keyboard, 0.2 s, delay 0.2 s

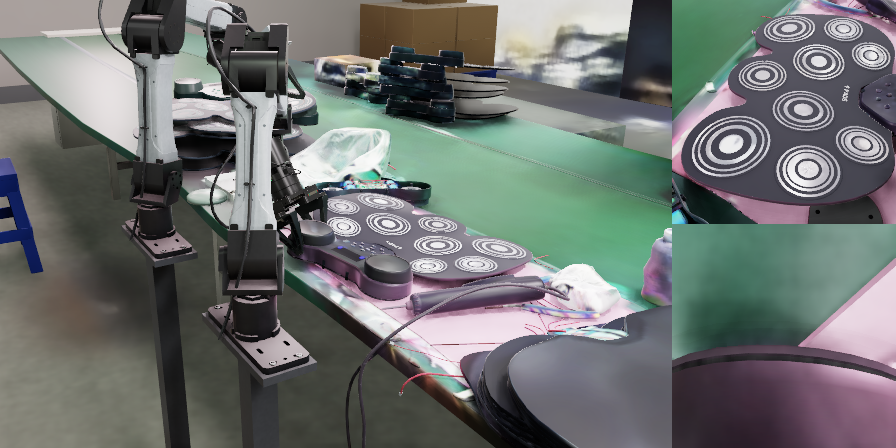R -49 488 1212, 41 87 -26, 46 4 89, 87. L -101 276 1464, 80 41 -45, -49 -1 -87, 98. Camera 526, 0 35 94, 100 0 0

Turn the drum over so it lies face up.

R> d1 r1 w2 x10
